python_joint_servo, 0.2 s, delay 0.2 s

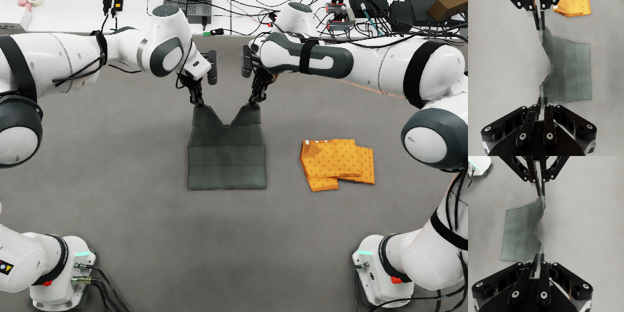R joints 23 31 11 -94 17 122 -64, 521 -90 172, -21 28 -94, 98 1 -21, 11. L joints -22 29 -15 -97 -6 125 55, 515 96 166, -14 -17 -97, -99 -3 15, 11. Camera -49 4 1023, 39 -3 -92, -1 -100 3
right.servo_j([0.403, 0.546, 0.184, -1.642, 0.299, 2.133, -1.119])
right.gripper.move(0.011)
left.servo_j([-0.387, 0.509, -0.267, -1.698, -0.106, 2.184, 0.966])
left.gripper.move(0.011)

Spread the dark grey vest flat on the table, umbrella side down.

right.servo_j([0.391, 0.817, 0.173, -1.323, 0.282, 2.008, -1.116])
right.gripper.move(0.000)
left.servo_j([-0.394, 0.695, -0.237, -1.549, -0.040, 2.265, 1.008])
left.gripper.move(0.000)
